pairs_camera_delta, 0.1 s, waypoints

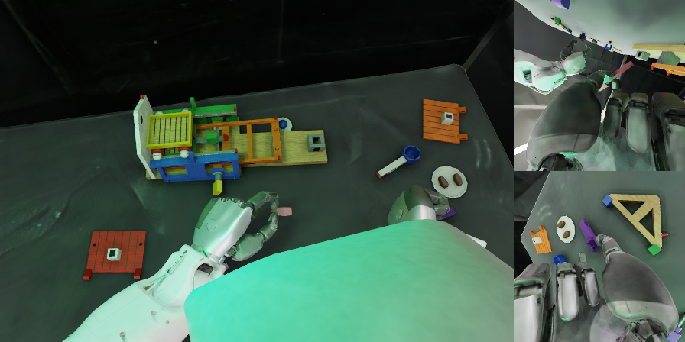R 345 92 777, 74 2 68, 32 86 -39, 41, tips -50 -70 200, -47 -121 200, -25 -78 97, -5 -81 92, 14 -86 82. L 38 74 730, 76 -16 63, -18 -98 -3, 3, tips -40 88 190, -41 99 190, -27 76 99, -5 78 94, 13 84 84. Camera 799, 0 -42 -91

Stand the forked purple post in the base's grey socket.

R: position x=+0 y=+0 z=+0 rotation rx=+0.6 ry=+0.0 rz=-0.1 grip=+2 thumb thumb_x=+0 thumb_y=-1 thumb_z=+0 middle middle_x=+0 middle_y=+0 middle_z=+0 | L: position x=-49 y=+1 z=-1 rotation rx=-1.0 ry=-0.1 rz=-10.2 grip=-3 index index_x=+0 index_y=+0 index_z=+0 little little_x=+0 little_y=+0 little_z=+0
